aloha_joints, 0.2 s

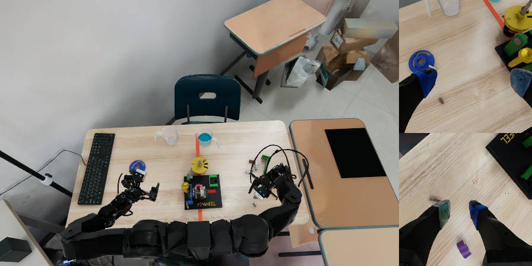R joints 47 50 -77 40 -59 17 79, 223 -253 91, -26 53 -81, 68 69 23, 23. L joints 4 -91 39 113 -72 3 -1, 276 223 204, 69 -34 -64, -44 -90 0, 91. Camera -87 -10 1242, 50 0 -87, -3 -100 -2
[0.064, -1.582, 0.687, 1.975, -1.260, 0.059, -0.010, 0.99, 0.822, 0.866, -1.352, 0.697, -1.037, 0.289, 1.387, 0.25]

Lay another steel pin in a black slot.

[0.109, -1.647, 0.708, 1.973, -1.288, 0.053, -0.066, 1.00, 0.846, 0.889, -1.415, 0.804, -1.156, 0.269, 1.318, 0.25]
